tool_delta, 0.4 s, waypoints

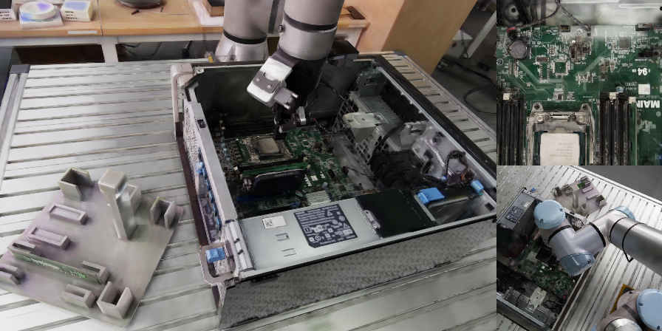R 110 385 444, 0 100 0, 30 0 -96, 0. Camera 489, 10 73 68, 99 -13 0

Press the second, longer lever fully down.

R482500514500500500501
